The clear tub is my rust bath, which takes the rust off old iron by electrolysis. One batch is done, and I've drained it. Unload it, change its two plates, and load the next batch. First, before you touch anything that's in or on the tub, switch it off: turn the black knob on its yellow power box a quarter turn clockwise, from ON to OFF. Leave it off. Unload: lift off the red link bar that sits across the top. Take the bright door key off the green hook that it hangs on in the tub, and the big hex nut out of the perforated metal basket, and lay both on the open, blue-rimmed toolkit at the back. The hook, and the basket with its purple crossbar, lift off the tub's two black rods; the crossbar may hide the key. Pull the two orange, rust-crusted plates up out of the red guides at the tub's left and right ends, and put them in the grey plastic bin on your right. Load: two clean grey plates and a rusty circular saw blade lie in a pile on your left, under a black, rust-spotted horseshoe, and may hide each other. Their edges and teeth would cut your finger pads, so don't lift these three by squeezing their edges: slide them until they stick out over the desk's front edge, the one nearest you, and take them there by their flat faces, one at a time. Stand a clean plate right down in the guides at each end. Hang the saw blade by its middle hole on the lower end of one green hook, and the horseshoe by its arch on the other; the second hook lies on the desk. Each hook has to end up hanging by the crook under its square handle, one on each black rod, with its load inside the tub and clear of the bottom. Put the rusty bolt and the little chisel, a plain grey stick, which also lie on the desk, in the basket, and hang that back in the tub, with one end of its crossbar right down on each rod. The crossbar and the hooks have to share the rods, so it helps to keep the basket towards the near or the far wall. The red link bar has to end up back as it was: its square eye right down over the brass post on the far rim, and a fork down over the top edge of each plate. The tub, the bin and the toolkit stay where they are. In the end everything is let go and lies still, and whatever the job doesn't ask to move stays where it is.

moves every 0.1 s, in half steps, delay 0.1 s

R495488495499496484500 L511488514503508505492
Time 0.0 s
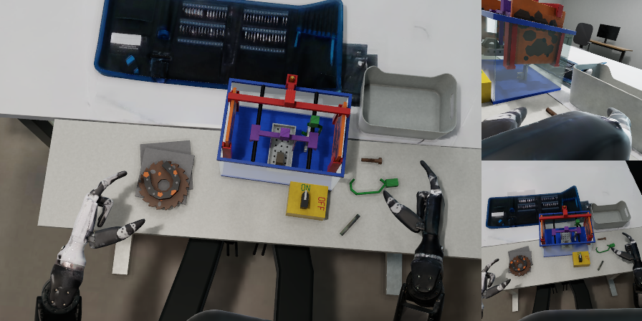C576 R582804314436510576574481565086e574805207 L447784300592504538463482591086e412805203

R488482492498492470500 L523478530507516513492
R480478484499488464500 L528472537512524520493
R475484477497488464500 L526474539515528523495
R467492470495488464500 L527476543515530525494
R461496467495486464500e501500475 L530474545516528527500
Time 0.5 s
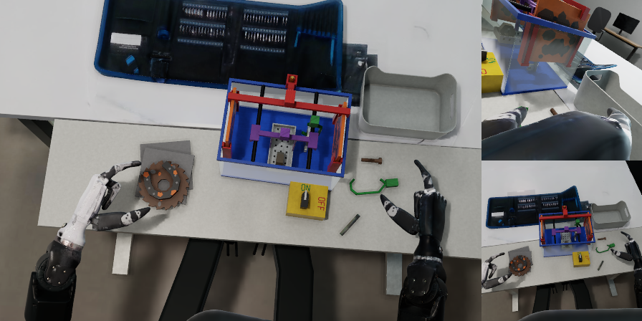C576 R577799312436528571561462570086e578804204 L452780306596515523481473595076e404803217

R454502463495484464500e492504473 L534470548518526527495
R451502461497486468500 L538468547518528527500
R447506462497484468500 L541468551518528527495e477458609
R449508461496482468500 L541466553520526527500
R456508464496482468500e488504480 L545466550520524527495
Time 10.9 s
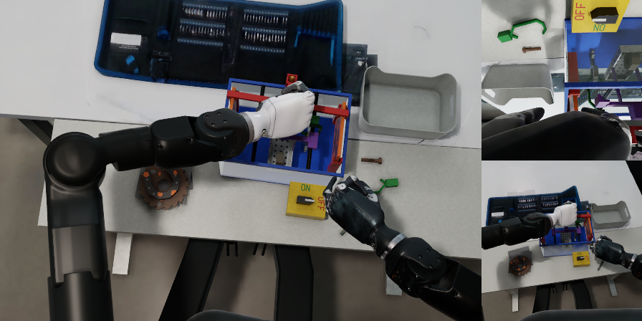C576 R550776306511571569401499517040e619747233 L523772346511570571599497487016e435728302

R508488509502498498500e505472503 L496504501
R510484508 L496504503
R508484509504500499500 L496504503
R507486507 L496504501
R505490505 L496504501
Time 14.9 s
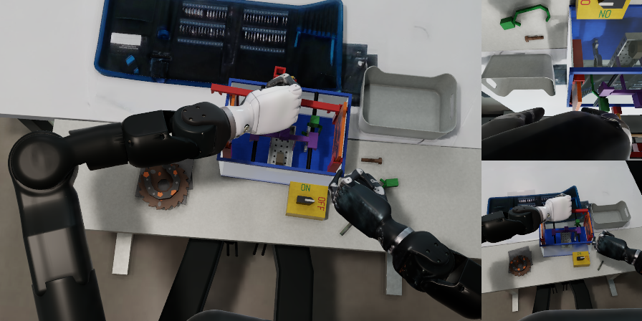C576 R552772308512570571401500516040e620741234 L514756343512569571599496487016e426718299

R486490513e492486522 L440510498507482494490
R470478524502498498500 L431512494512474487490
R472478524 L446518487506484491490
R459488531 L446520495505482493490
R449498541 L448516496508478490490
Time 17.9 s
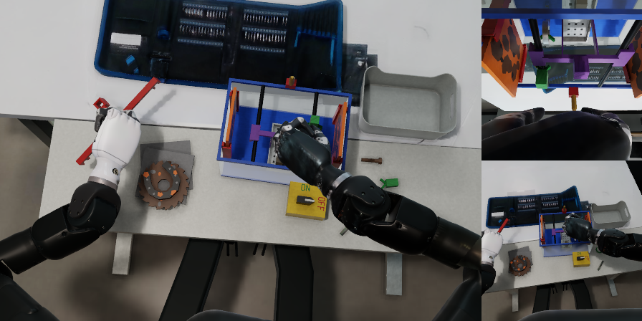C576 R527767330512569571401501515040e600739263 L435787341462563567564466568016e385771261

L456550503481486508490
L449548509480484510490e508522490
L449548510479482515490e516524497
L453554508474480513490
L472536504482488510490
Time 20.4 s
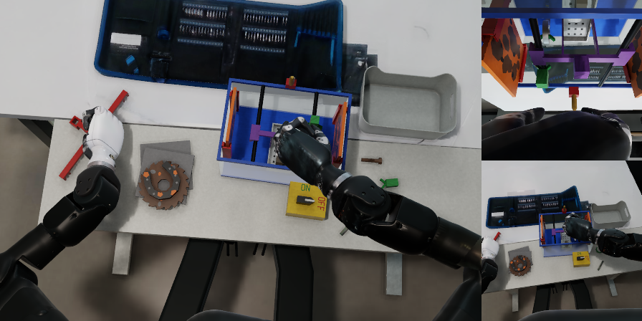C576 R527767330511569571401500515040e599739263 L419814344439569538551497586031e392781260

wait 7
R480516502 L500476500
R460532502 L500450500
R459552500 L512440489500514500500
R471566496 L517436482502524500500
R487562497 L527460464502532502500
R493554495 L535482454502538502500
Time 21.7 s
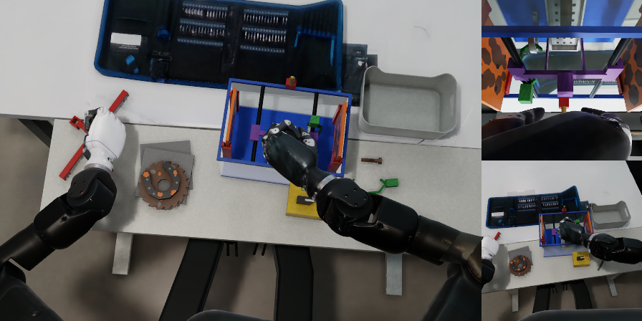C576 R522775331512568572401501516040e595744265 L423804340444570545560497580031e388777259

R495532497498500502462 L539502443498536502500
R497518496498500500462 L539508439496532503500
R500506500500502500487 L535506450496526503500
R502506500498502500487 L535502452498524502500
R500506500498500500487 L545496450500526500500
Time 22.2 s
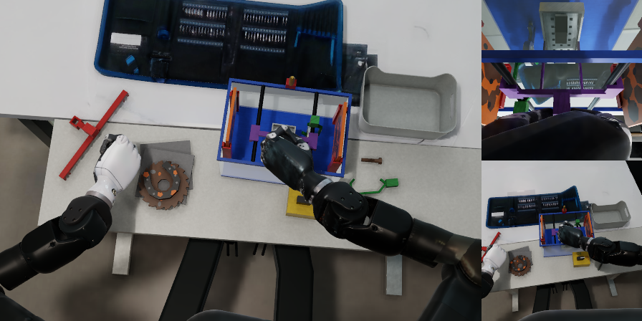C576 R521780330511569572401500515017e594748265 L434803328458570558580497560031e381773253

R500506500 L550498445498528500500
R502506500 L548492447498528502500
R502506500 L551486449500528500500
R502506500 L553482452500528500500
R502506500 L532490469500518500500
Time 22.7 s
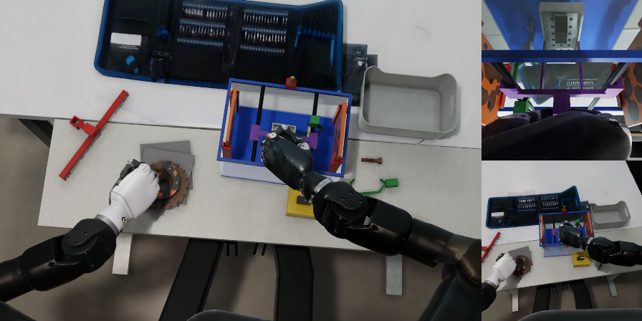C576 R521780330511569572401500515017e594748265 L446801315473570566592498540031e379771250

R500506500 L528484478500516500500
R500506498 L530478479500518500500
R502506500 L534474479502518500500
R502506500 L529478482502516500500e497474523
R500506498 L523484485500512500500e497472523
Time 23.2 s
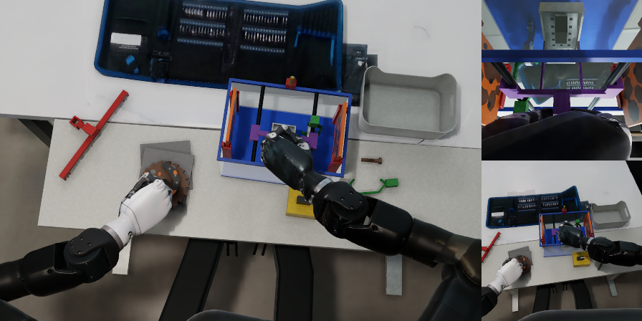C576 R521780331511569572401500515017e594748265 L454798308483570569596498526031e379770252

R500506498 L513486493500508502500
R500506498 L513490495502510500500
R500506500 L513494495502510500500
R500506500 L513498493500510500500
R502506500 L513498493500510500500
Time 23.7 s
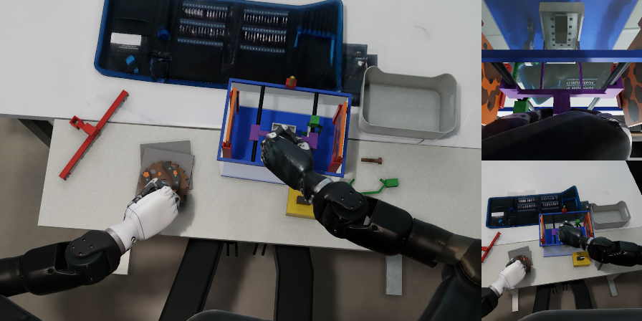C576 R521780331511569572401500515017e594748265 L458796306489570570598497518031e379766255

R502506500 L513496493500510500500e497480513
R502506500 L511496494500510500500e497476513
R502506500 L506494501502506502500
R500506498 L500496502
R500504500
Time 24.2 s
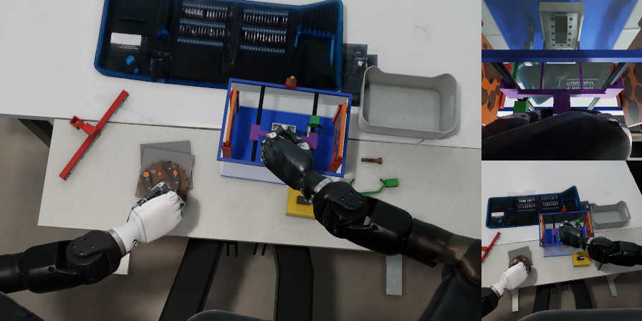C576 R521780331511569572401499515017e594748265 L460796304494571571599498511031e378764256

R502504500
R502504500
R502504500
R502504500
R500504500
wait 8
R500480498
R500456498
R500430500
R501408504506500499490
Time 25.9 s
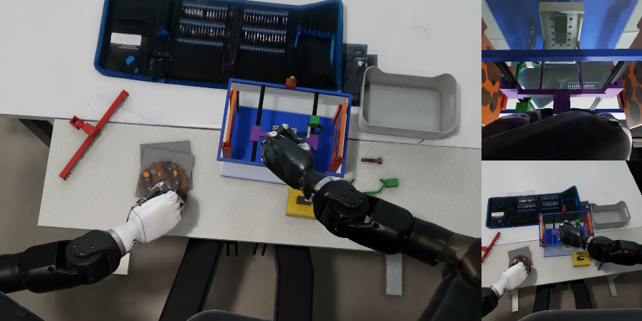C576 R521779330512572569401500517017e594746265 L460796304494570571599498511031e378764256

R499394506510500500490
R495392505510498500490
R497394505508498498490
R496392503508498498490
R487416476510494500490
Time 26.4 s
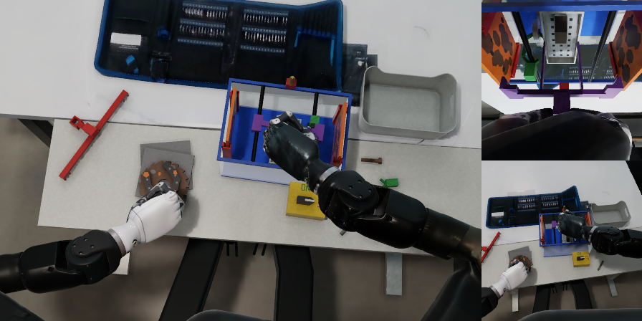C576 R521761330513572568402501517017e595735267 L460796304494570571599498511031e378764256

R479438447510492500490
R477462437506490499490
R475470438506488501490
R475478436509486502490
R474486432506484501490
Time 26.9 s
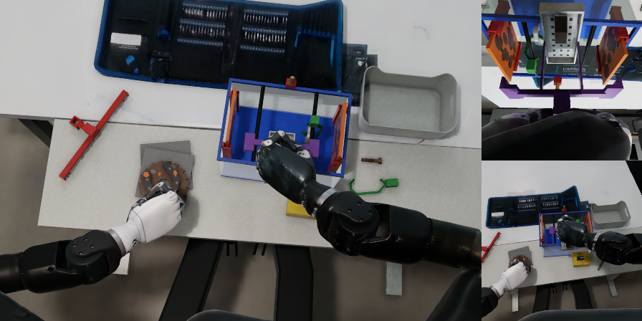C576 R517753317509571570401502510017e596729266 L460796304494570571599498511031e378764256

R472498434506484501490
R471508437504484501490
R468516435502484502490
R465530448504486501490
R463542459504488501490
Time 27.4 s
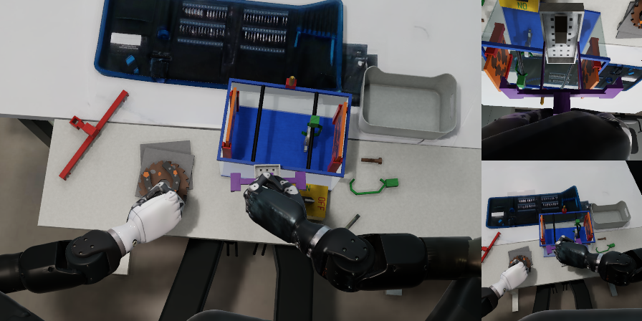C576 R511757302501569572400503498017e596733266 L460796304494570571599498511031e378764256

R464552463500490502490e476572505
R467558476499492504490e477578499
R469566490499494504490
R473570497
R476568505498500502490
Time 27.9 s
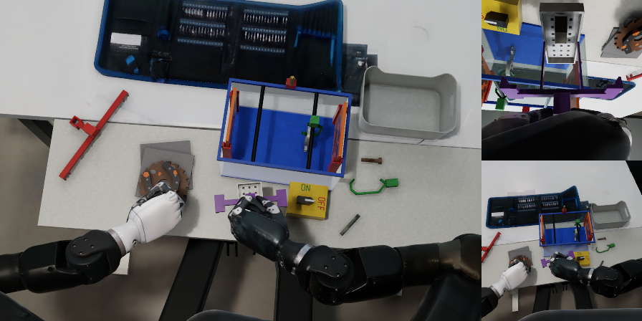C576 R504772297496568573400502493017e591749266 L460796304494570571599498511031e378764256

R479568506496502503490
R481560508
R488532502
R492524502501502504490e495532487
R495522505e495534485
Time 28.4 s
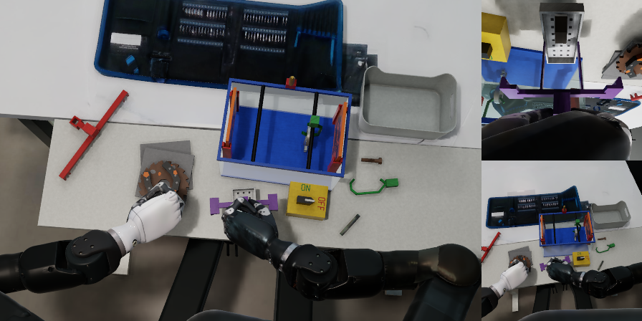C576 R501787299498570571400502495017e588761264 L460796304494570571599498511031e378764256

R494528499
R496512501
R496506501
R496504503
R496506501
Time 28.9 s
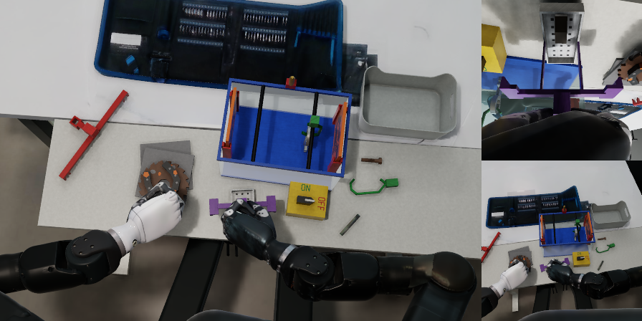C576 R501794299498570571400501495017e587767261 L460796304494570571599498511031e378764256

R496504501
R496498503
R498502502
R498506502
R498508502
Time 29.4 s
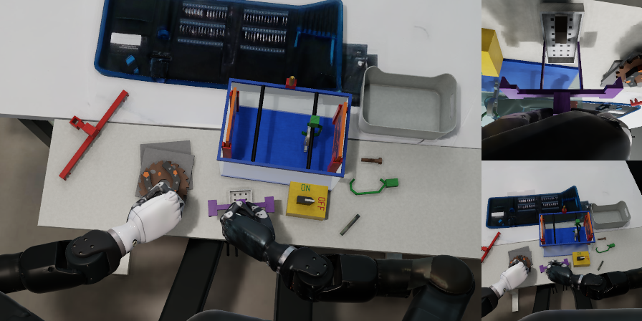C576 R500795299496569572400500495017e587769260 L460796304494570571599498511031e378764256

R500508502
R500506500
R502504500500500498523
R502504500500500498523
R500504500500500498514
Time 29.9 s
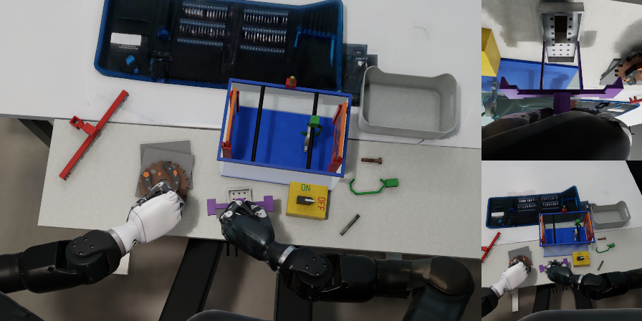C576 R500796299496569572400499495023e587769259 L460796304494570571599498511031e378764256

R498496500502500500505
R498494500
R500494500
R500492502
R498492502
R498492502
R500492502
R500492502
R498492502
R498492502
R500492502
R500492502
R500492502
R498492502
R498492502
R500494502
R500494502
R500494502
R498494502
R498492500
R500494500
R500496502
hold
R500496502
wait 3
R498496500
hold
R500476500
R500456502
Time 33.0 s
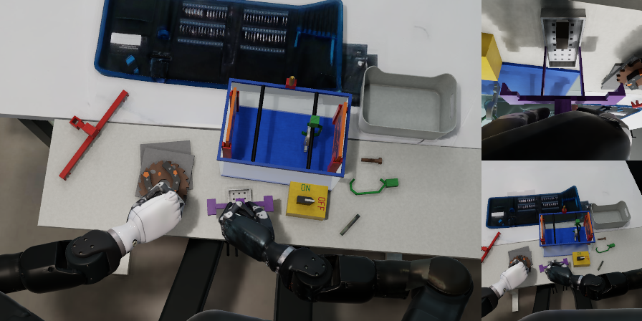C576 R500797299497570571400500496030e587769259 L460796304494570571599498511032e378764256

R509434514
R523428524500502502500
R526442525
R537454531506504499496 L505508487496506501500e499492506
R548462537 L513516475495510503500e501494506
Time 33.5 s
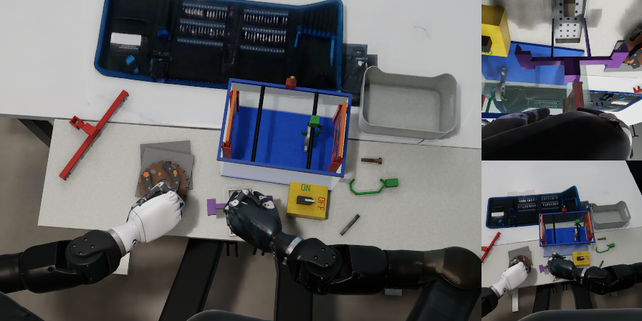C576 R503785302497571570400499497030e590760262 L460796304494571571599498510032e379764257

R556462544504504499500 L514518471495512505500
R563466548506508501500 L534518466492510502500
R567470548506506501500 L552520463487508498500
R567476546506506499500 L562518463485508495500
R569476547508508498500 L566514472487508495500e550534543
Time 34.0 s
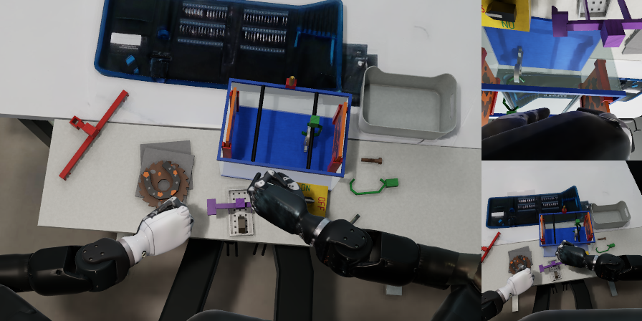C576 R515777311497569572400498497030e600751259 L466801296497576565600501504032e382767260

R568478545508506500500 L570512484489506496500e559534547
R568480543506506501500 L569510490493504495500
R570484545508508500500 L558506492495504495500
R570486545510508500500 L543506491495502497500
R568488541508506500500 L534504495496502499500e532506528
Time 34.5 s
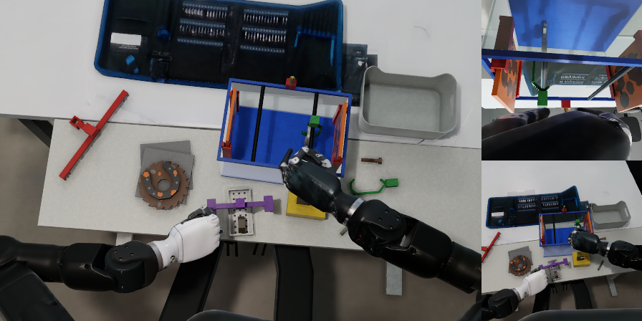C576 R530773321498564577400497500030e607746253 L480804292502580559600498500032e393775268

R563492536509506502500 L522504496e519496523
R556496533511508502500 L508500500
R546500525509508502500
R537500519506504501500
R530498516506504501500
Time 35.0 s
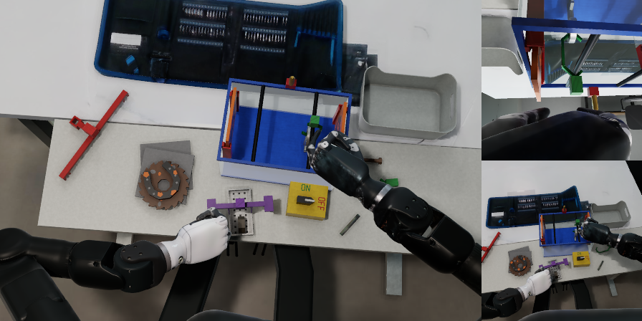C576 R541772328500559581400496504030e611745249 L484805291503581558600498498032e397775271

R521496512504504501500
R514502507
R512504508504502501500 Le500490508
R514504509504502501500 Le500490508
R514506507505502503500
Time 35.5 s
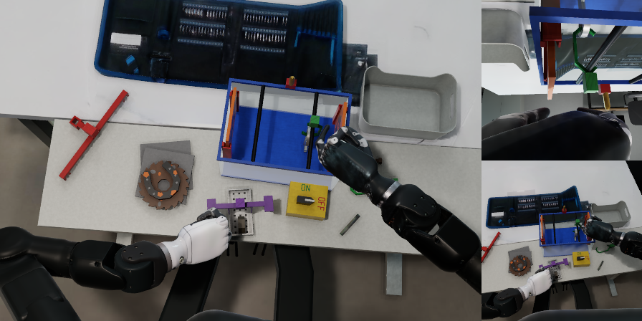C576 R546773331502556583400495505030e611746247 L484805291503582557600497499032e397775271

R514506509
R512508508
R507502505
R503498504
hold
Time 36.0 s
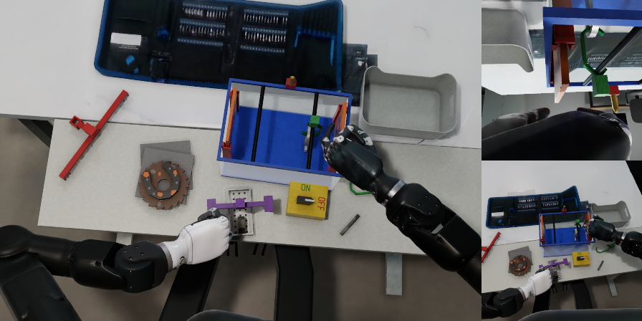C576 R548774332502555583400495506030e612747247 L484805291503582558600497498032e397774272

hold
hold
hold
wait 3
R500516500 L518500500500496500500
R500532500 L538500498
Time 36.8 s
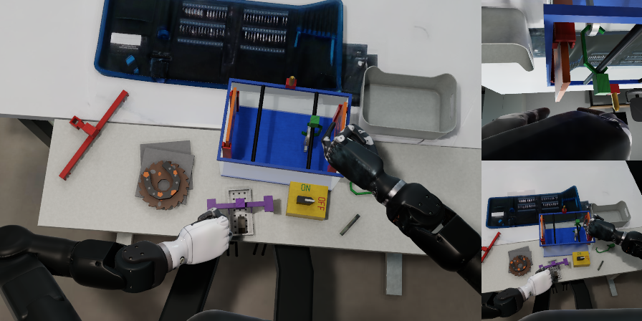C576 R548774333502554584400494506030e612748246 L484805292502582558600498500032e399775272

R500542498 L568496492500496498500
R497540496 L578496492500494498500
R497528496 L565496491
R498514498500500500471 L549510492499500496500
R498504500500500500471 L536524495500496500500
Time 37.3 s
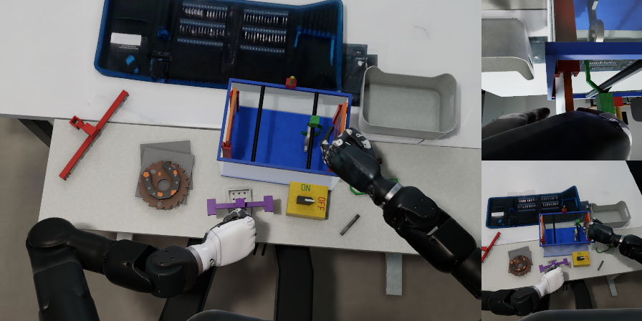C576 R549780333502554584400494506018e610752246 L497805291499581558600498504032e414783277

L524524495
L514526491
L503526495
L499528494
L499522496
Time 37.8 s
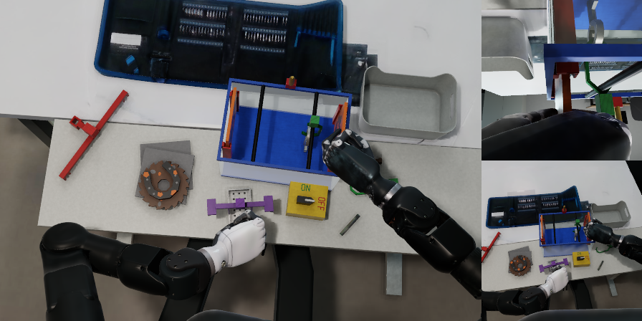C576 R548780333502553585400494506005e610752246 L501810291498581559600498506032e418787275

L500518498
L500518498
L499518496
L499518496
L500514498
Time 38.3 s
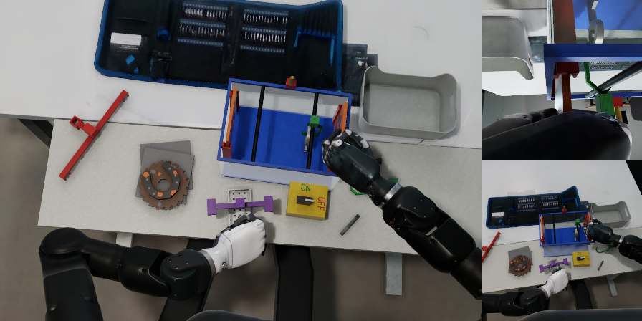C576 R548780333502553584400494506005e610752246 L501814291498581559600498506032e417789273

L500510498500500500465
L500504498500500498465
L499502496498500498491
L499502496498500500491
L500502498500500500491
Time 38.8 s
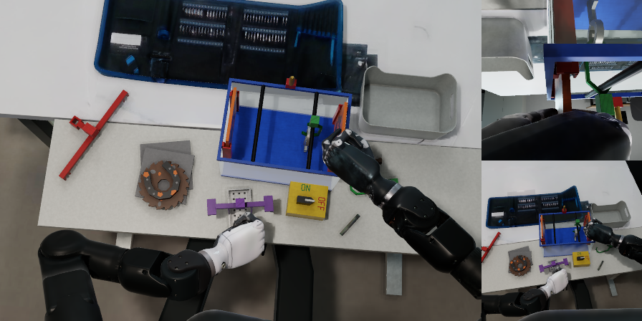C576 R548780333502554584400494506006e610752246 L501815291499581559600497506012e417789272

hold
L500504498
L499502496
L501502496
L500504498
L500504498
L501502496
L499502496
L499502496
L502504498
L500504498
L499502496
L501502496
L500504498
L500504498
L499502496
L501502496
L502504498
L500504498
L499502496
L501502496
L500502498
L500504498
L499502496
L501502496
R500478498 L500478498
R500454498 L502454498
R502432502 L502442500491502496491
R502410502 L502442502482500491491
R503392505508498500498 L495454505476498491491
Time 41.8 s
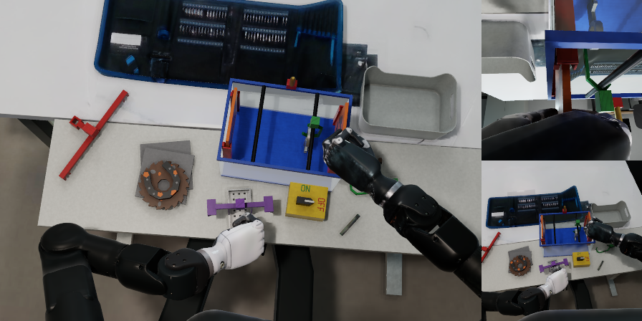C576 R549777332504558581400495508006e611748247 L500809289499585552600497506013e417786275

R502390508510498500498 L495464505471496490491
R501398506510500500498 L491466504467496490491
R501398504508500500498 L488462500465496489491
R523432524506498499498 L483458506471494490491
R548470543505496497498 L481458506474494493491
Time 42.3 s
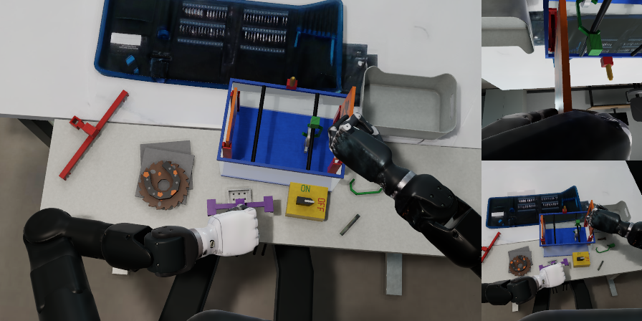C576 R548758333501556583400494505006e613738247 L498801287505597523599492510013e413777281

R554494542 L484466503480496494491
R553504540 L483460508483496495491
R552510542 L478458501479496496491e474452513
R557516550502500498498e489492517 L477450509481492496491
R535510532e491488514 L484466509489494498491
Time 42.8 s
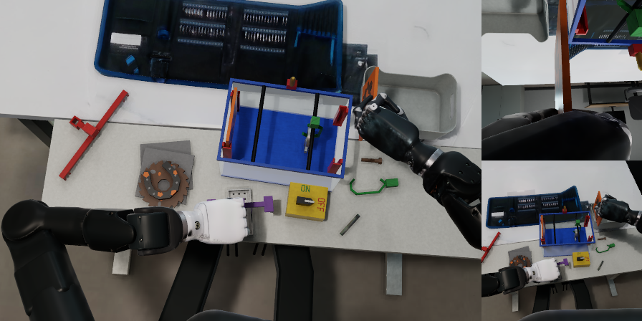C576 R561759342500556583400495504006e612736249 L493793285508600500598492516013e407768283

R537502533 L477464525495494503491
R543500540 L463458530491492506491
R557512548 L456446546495486507491
R535506532 L472464532499492504491
R530510527 L478480543507492505491e482454504
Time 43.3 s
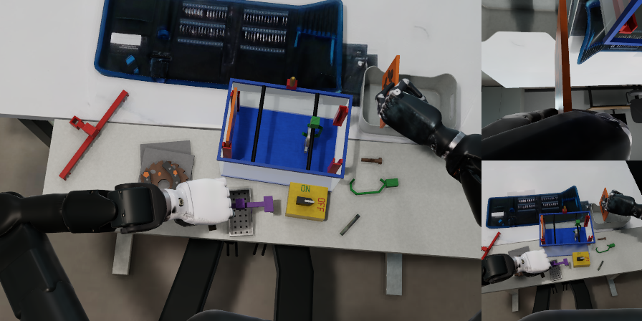C576 R572765351501556583400495504006e609737253 L486783292505600492597497524013e401758285

R535514530505498503498 L473488557510490510491e482454504
R546522535 L467486570515488511491
R530516525 L479488547509492506491
R515512515 L483498544512494508491
R512512510 L481504559517492511491
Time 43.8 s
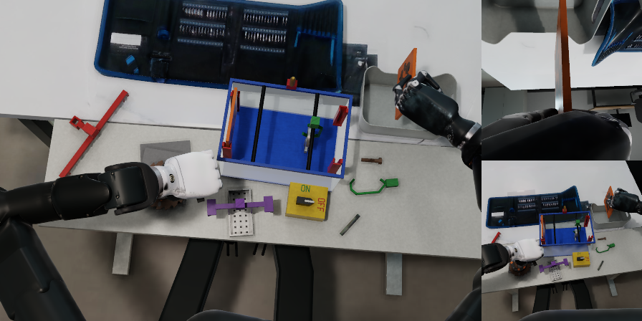C576 R580770356500556583400494504006e603740259 L480781304499600501595501531013e398750286

R516516509 L480506570518490510491e501478506
R511508506 L488504543511494506491e499480504
R505502505 L489506545514494507491
R500496502 L488510560520492508491
R500494502 L487514568520490508491
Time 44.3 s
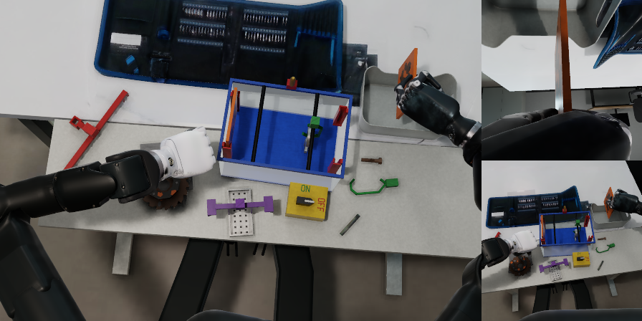C576 R582773358499556583400494503006e600742261 L475784319489598515592504539013e399748286

R502492502 L496510540511496504491
R502492502 L497512537511496504491
R502492502 L495516554518494509491
R502492502 L492522563520492508491
R502494500 L494526562520492508491
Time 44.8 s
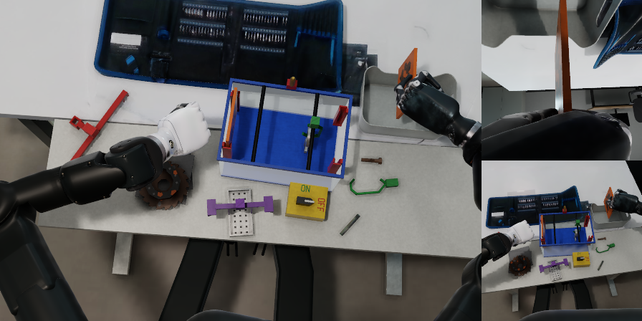C576 R582773358499556583400494503006e600742261 L472786334481593530588503547013e401749288

R500494500 L494526562522490508491
R502494502 L497526556520492506491
R502494502 L499530555515494505491
R502494502 L496530560513494503491
R502492502 L495530564511494504491
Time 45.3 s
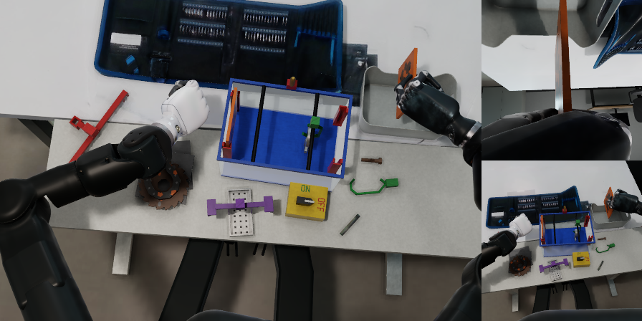C576 R582773358499555583400494503006e600742261 L469792350472584546585500553013e406754289

R502494502 L498522541507496503491
R502494502 L500522541
R502494500 L501524555
R500494500 L493526567502498502491
R502494502 L499514545
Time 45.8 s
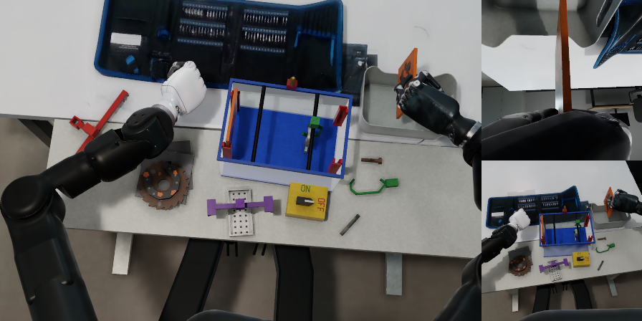C576 R582773358499555583400494503006e600742261 L466799364469582548583499556013e411757291

R502494502 L503518542
R502494502 L501524555
R502494502 L496528562
R502492502 L502516538
R500492500 L508520519
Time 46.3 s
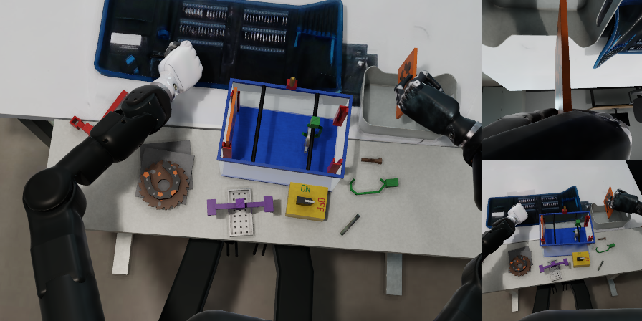C576 R582773358499555583400494503006e600742261 L464805377468581549582499557013e420758294

R502494500 L511530512
R502494502 L506532509
R502494502 L507530503
R502494502 L506526499
R502494502 L507524496
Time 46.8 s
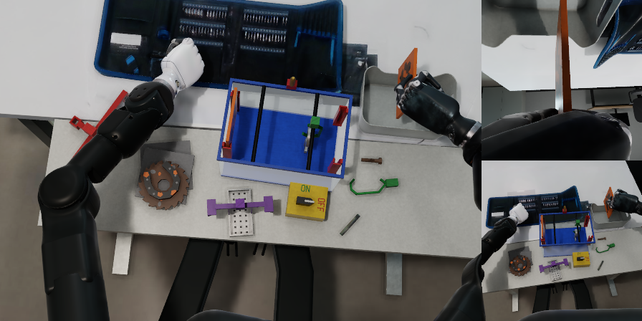C576 R582773358499555583400494503006e600742261 L464810380468581550582498557013e425760295

R502494502 L505522497
R502492502 L505516497
R502492502 L504514499
R500494500 L506516499
L506516499
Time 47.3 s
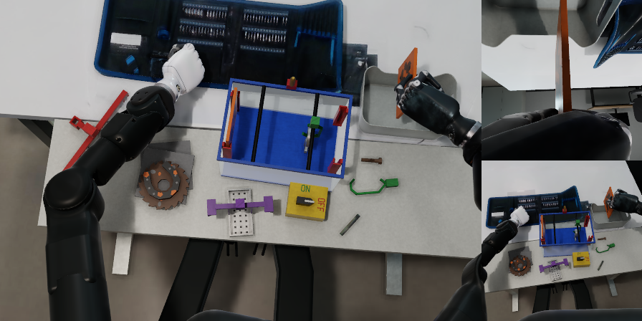C576 R582773358499555583400494503006e600742261 L464815380468581549583499556013e427762295

L505510497
R502496502 L505506497
R502496502 L505504497500502498525
L505504497500502498525
L505504497500502498515
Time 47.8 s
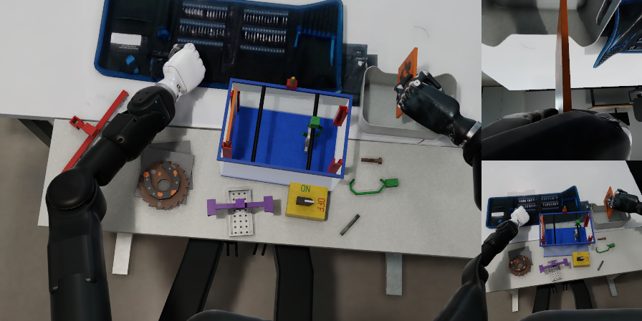C576 R582773358499555583400494503006e600742261 L465815380469581550583498556020e427762295

L504504497500500500505
L502504498
L504504497
L504504497
L502504498
L502504498
L504504497
L504504497
L504504497
L502504498
L502504498
L502504498
hold
L502504498
hold
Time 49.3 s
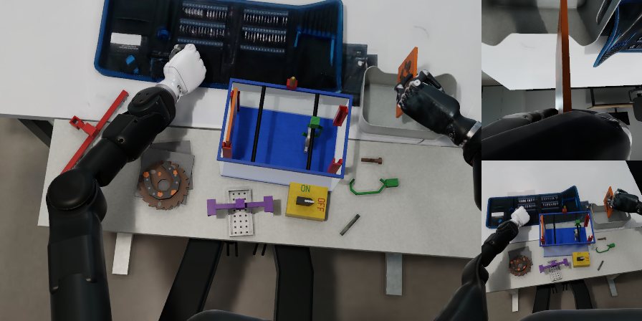C576 R582773358499555584400494503006e600742261 L465815380469581550583497556027e427763295

hold
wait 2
R492520500497500486498 L500478500
R486542501495500475498 L500456500
R480558500494498469498 L498436490494498493500
R476564503493500467498 L483422485489492486500
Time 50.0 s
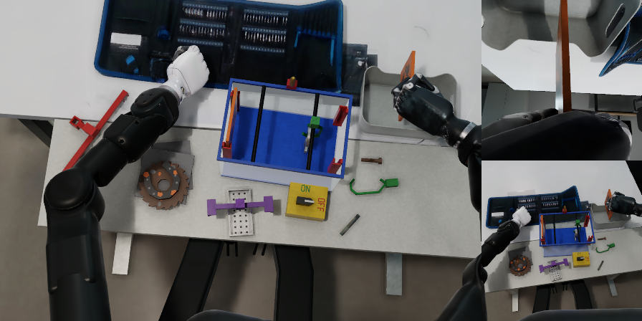C576 R582778358507556582400506504006e600743261 L467813378469582548583499556027e426761295

R476538503496498480498 L484444493494494491500
R478532502498498490498 L477462478492492489505
R486542503498500488498 L468472453482488481505
R492540500498500490498 L474482461487492486505
R489538498499498494498 L457482462490490490505
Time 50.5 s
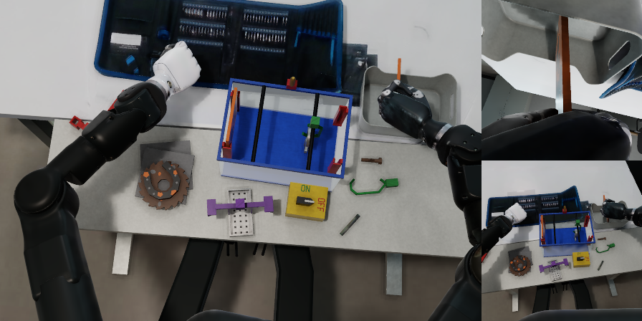C576 R578788359515557581403522503006e598744263 L463801371476590536578496562029e415756293

R494538501499500494498 L461482447485488485505e437482474
R496540501497502495498 L460480445487490484500e437480472
R494532499 L451470451487488486500
R498522498 L452468447485488485500
R502518500 L455464452487488486500
